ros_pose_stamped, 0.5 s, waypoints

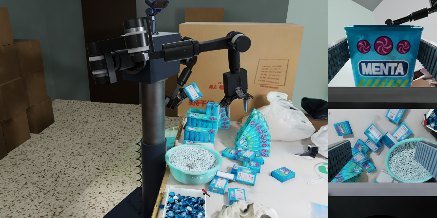R 561 -83 435, 6 22 -97, -66 -73 -21, 82. L 197 186 434, 62 -52 59, -43 -85 -29, 79. Base. Camera 889 -1252 884, -49 80 -34, 85 52 0
right_pose: {position: {x: 0.5606, y: -0.0827, z: 0.4355}, orientation: {x: -0.929, y: 0.352, z: 0.011, w: 0.117}}
right_gripper: {position: 0.0818}
left_pose: {position: {x: 0.1969, y: 0.1856, z: 0.4337}, orientation: {x: 0.392, y: -0.230, z: 0.879, w: 0.142}}
left_gripper: {position: 0.0792}
base: {forward: 0.0000, left: 0.0000, turn_left: 0.000}

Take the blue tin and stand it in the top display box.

right_pose: {position: {x: 0.6004, y: -0.1441, z: 0.4637}, orientation: {x: -0.914, y: 0.392, z: -0.031, w: 0.102}}
right_gripper: {position: 0.0844}
left_pose: {position: {x: 0.1973, y: 0.1860, z: 0.4335}, orientation: {x: 0.392, y: -0.230, z: 0.880, w: 0.142}}
left_gripper: {position: 0.0380}
base: {forward: 0.0000, left: -0.0002, turn_left: -0.003}
